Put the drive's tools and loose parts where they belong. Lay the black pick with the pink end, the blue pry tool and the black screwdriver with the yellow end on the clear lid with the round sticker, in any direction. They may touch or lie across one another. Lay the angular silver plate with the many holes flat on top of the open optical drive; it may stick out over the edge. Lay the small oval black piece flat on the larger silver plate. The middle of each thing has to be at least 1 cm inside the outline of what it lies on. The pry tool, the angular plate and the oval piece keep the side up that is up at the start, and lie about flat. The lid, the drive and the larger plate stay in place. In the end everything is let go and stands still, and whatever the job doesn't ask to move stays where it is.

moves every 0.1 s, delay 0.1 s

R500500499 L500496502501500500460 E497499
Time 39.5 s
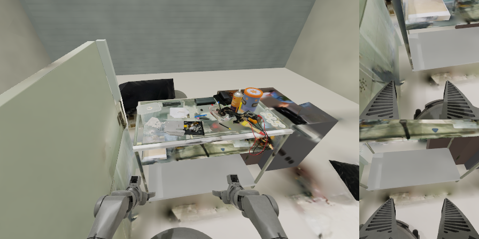C539 R568718341501586551600498501119e553612226 L446716339500587550600501498119e436612226 E500539

R500500498 L500492503501500500460
R499501493498500500500 L500472509505500500460
R498502488 L500454514508500500472
R498503482496501501500 L500435517511500501480
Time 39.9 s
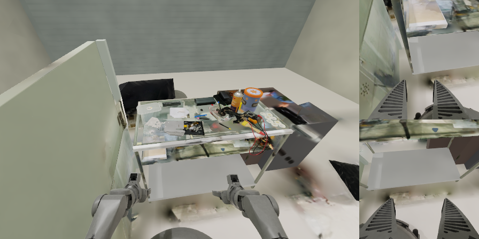C539 R568717341501586551600498501119e552612225 L446708342500584554600502498058e436612224 E500539

R498504478495501501500 L500424519513499501500
R498503478495501501500 L500421520514499501500
R497503477495500501500 L499422519514500501500
R497504477495500501500 L499426520513500501500
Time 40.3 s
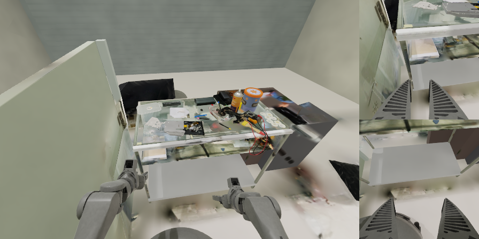C539 R567718334501589546600499500119e552612223 L447678350499572569600502499045e437610217 E500539

R497504477495501501500 L499430522512500501500
R496503476495501501500 L499436526511499501500
R497503476496501501500 L498441529510499501500
R497503477496501501500 L499450535509500501500
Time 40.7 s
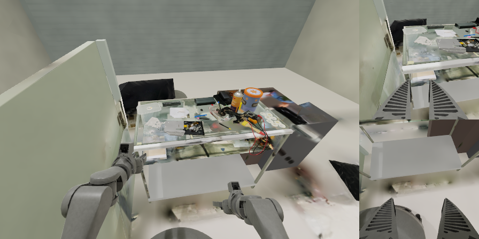C539 R566718326500591541600500499119e551611220 L447652359499560580600503500045e437610217 E500539

R498504477495501501500 L498457539508500501500
R498503480495500501500 L498469538505500501500
R498502482496500501500 L498481535503500501500
R498502488 L498490524
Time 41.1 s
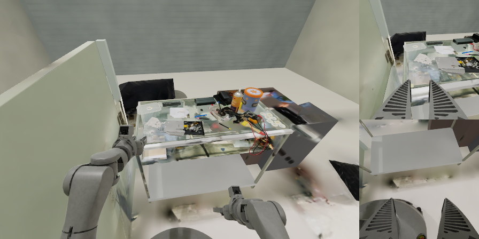C539 R565719318500593536600500499119e551611218 L448638373499552585600503500045e437612228 E500539

R498502492 L499495513
R498501495 L499499505
R498501497 L499501502
R499501497 L498502500
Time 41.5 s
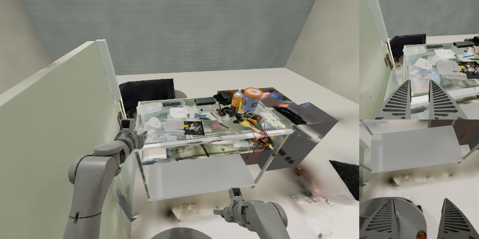C539 R565719317500594535600501499119e551610217 L448635378499551586600504500045e437613234 E500539

R499501497 L498501500
R499501497
hold
hold
hold
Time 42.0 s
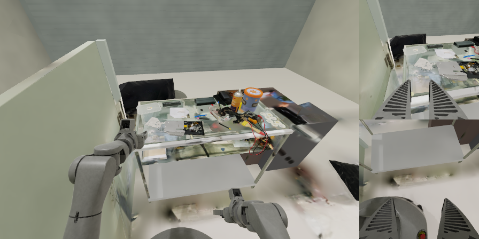C539 R565720316499594534600501499119e551610217 L447636378498551586600504500045e437613234 E500539

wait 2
B505499498
B510498496
B515497493
B519496492
B521495491
B521495491
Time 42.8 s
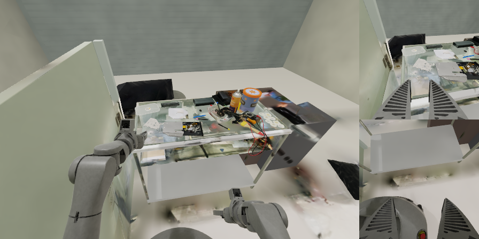C539 R569717319499594534600501498119e554608220 L451633382499552586600504499045e441610238 E500539

B521495491
B521495491
B522495491
B522494491
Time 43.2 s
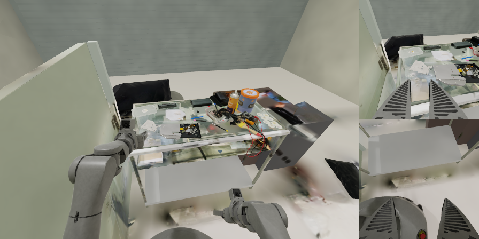C540 R567714321499594534600501499119e554605222 L449630383498552586600504500045e440608238 E500539

B522494492
B522494492
B522494491
B522495491
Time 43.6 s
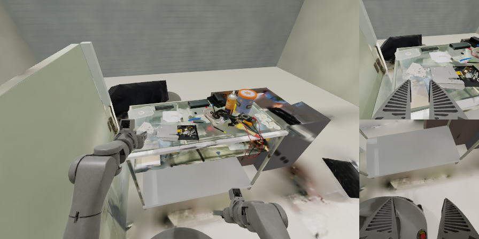C539 R565714318499594534600501498119e551604219 L448630381499552586600504499045e437607237 E500539

B522495491
B522495491
B522495491
B522495491
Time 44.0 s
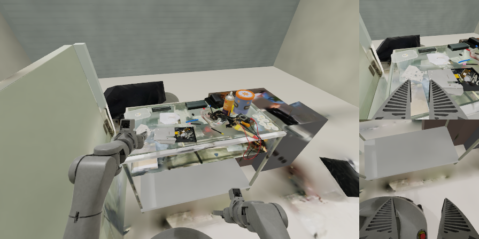C539 R565712319499594534600501499119e551603220 L447628381498552586600504500045e437605237 E500539

B522495491
B522494491
B522494491
B522494492
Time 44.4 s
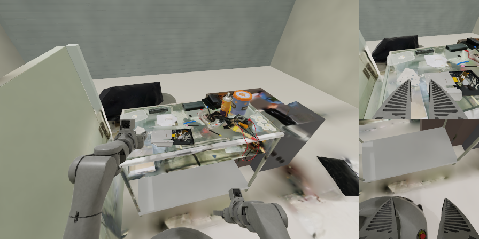C539 R566713322499594534600501500119e553604222 L447629382497552586600504501045e439606238 E500539

B522495492
B521495491
B521495491
B521495491
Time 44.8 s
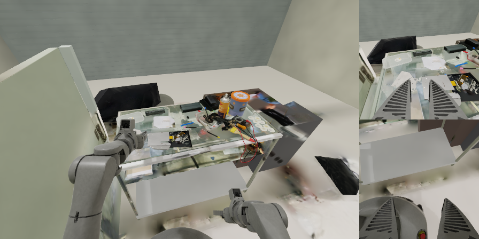C540 R567715320499594534600501499119e553606221 L449631381498552586600504500045e439608237 E500539

B522495491
B522495491
B522495491
B522495491
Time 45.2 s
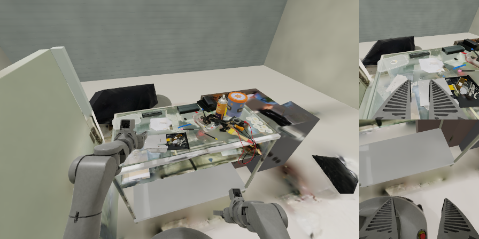C539 R566712320499594534600501499119e553603221 L448628382498552586600504500045e439606238 E500539

B522494491
B522494492
B522494492
B522495491
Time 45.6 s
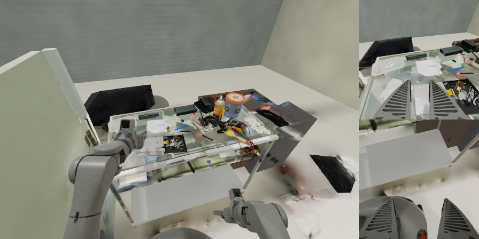C539 R567714322499594534600501499119e553605223 L448630384498552586600504500045e439607239 E500539

B522495491
B522495491
B522495491
B522495491
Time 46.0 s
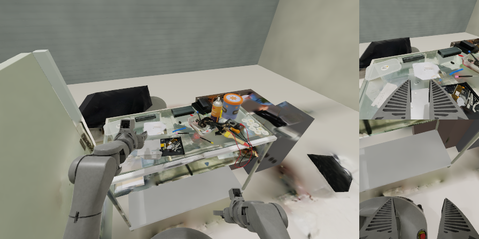C539 R566711318499594534600501500119e553602219 L447627379497552586600504501045e439604234 E500539

B522495491
B522495491
B522495492
B522495492
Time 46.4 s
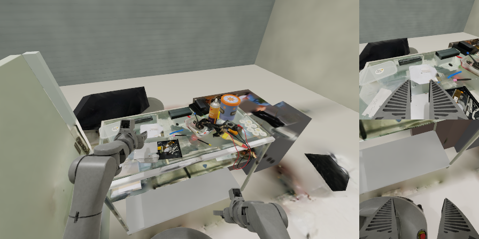C539 R566714319499594534600501500119e553605220 L447630380497552586600504501045e439607236 E500539

B522495491
B522495491
B522495491
B522495491
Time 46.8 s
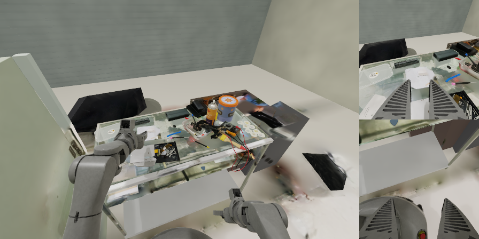C539 R565713318499594534600501499119e551604219 L447629380498552586600504500045e438606236 E500539

B522495491
B522495491
B522495491
B522495492
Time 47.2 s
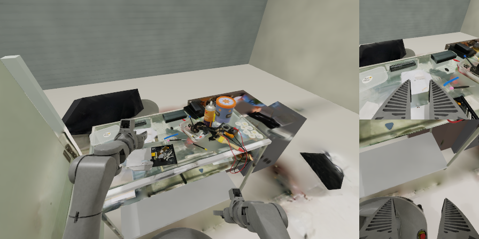C539 R565715321499594534600501499119e551605222 L447631383498552586600504500045e437608239 E500539

B522495491
B522495491
B522495491
B522495491
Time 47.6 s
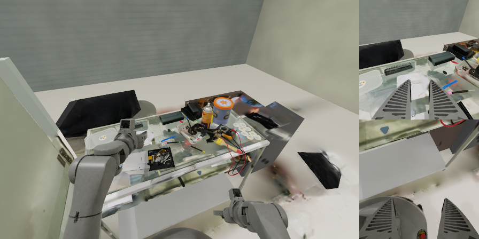C539 R570717317499594534600501499119e555607218 L452633380498552586600504500045e442610235 E500539

B522495491
B522495491
B522495491
B522495492
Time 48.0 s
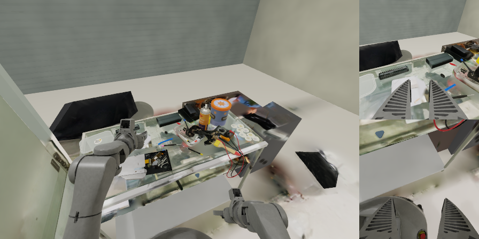C539 R567708321499594534600501499119e553599221 L449624382498552586600504500045e439601238 E500539

B517496494
B512497496
B507498498
hold
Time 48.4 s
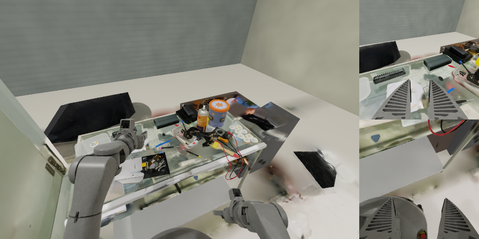C539 R566713321499594534600501499119e552603222 L448629383498552586600504500045e438606239 E500539

hold
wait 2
L502500502502504496500
L504500503504508492500
L511501509501517490500
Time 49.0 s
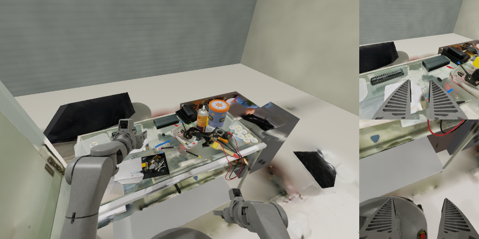C539 R566713321499594534600501499119e552603222 L448629384503550587600500496045e435605239 E500539

L518501515498524490500
L519498524493528495500
L521497528488530500500
L516495531487527507500
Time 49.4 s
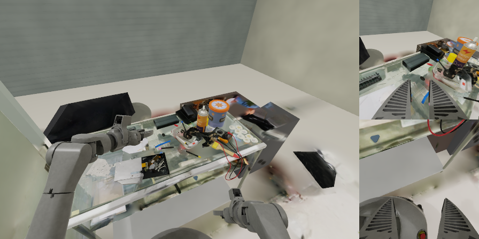C539 R566713321499594534600501499119e552603222 L457631390539554574592486462045e418597252 E500539

L510494533489523511500
L509498532491519514500
L506500533493516515500
L507505534494515517500
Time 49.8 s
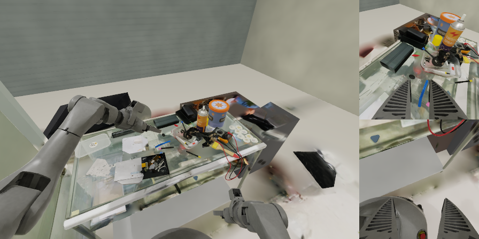C539 R566713321499594534600501499119e552603222 L466635400550573546576489436045e407575286 E500539

L509508535495514517500e532441567
L512510532497512515500
L512513530498510514500
L513517520499507510500
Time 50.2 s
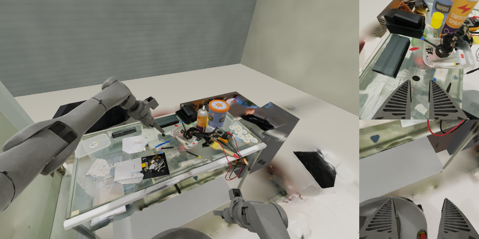C539 R566713321499594534600501499119e552603222 L470644410538588530564499423045e418556309 E500539

L512515513501504506500
L506512506501502503500
L504507502
L501502502
